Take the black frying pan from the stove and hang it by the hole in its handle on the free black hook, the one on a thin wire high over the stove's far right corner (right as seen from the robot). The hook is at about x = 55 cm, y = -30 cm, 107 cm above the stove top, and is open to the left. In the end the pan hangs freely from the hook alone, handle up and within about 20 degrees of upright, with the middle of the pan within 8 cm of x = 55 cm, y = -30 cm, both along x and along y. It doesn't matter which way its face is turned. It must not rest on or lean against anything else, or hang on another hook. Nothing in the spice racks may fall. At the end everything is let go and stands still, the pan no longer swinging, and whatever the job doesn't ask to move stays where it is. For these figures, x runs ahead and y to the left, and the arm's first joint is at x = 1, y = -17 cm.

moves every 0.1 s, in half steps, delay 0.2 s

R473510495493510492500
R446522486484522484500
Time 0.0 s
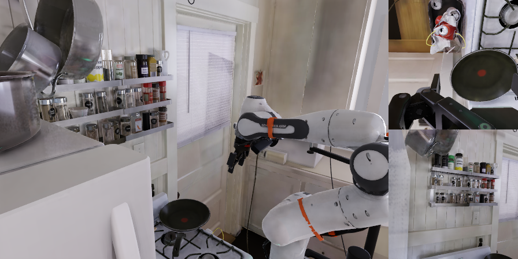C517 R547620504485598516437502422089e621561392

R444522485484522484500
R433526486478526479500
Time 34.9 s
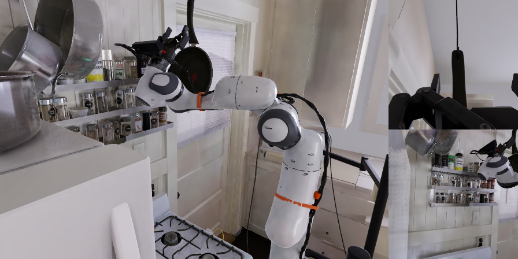C517 R486464517537420546577499436090e566544433

R502504501
R502504501
R502504501
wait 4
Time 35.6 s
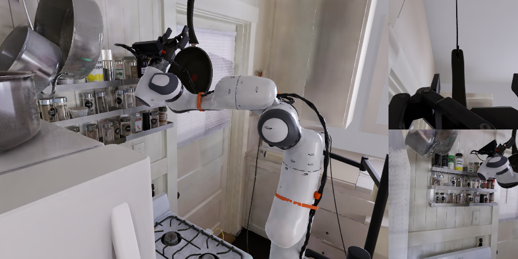C517 R486465517538420547577499436090e566544433

hold
hold
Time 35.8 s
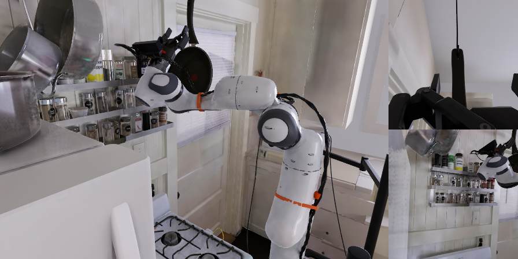C517 R486465517538420547577499436090e566544433

hold
hold
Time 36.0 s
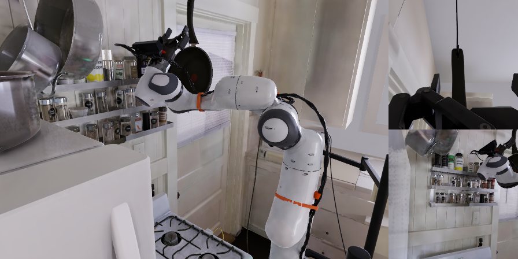C517 R486465517538420547577499436090e566544433

hold
hold
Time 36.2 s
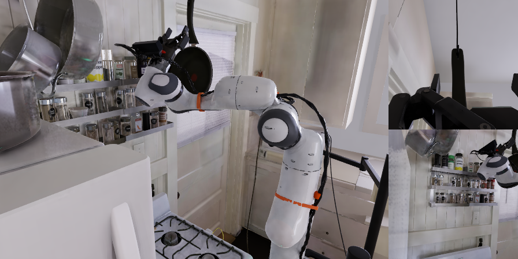C517 R486465517538420547577499436090e566544433

hold
hold
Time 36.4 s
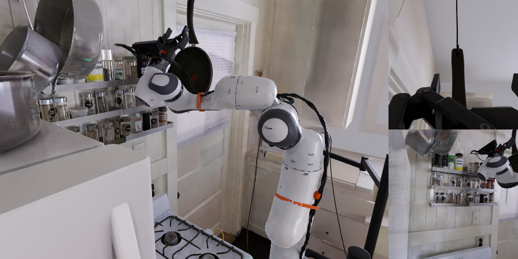C517 R486465517538420547577499436090e566544433

hold
hold
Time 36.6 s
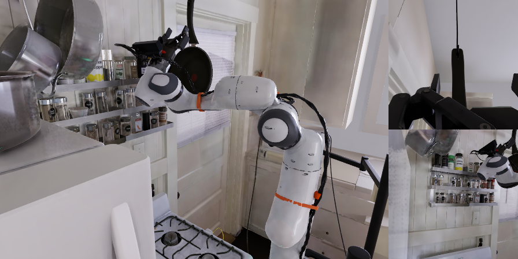C517 R486465517538420547577499436090e566544433

hold
hold
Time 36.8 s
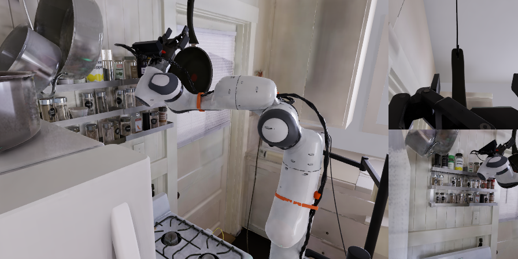C517 R486465517538420547577499436090e566544433

done
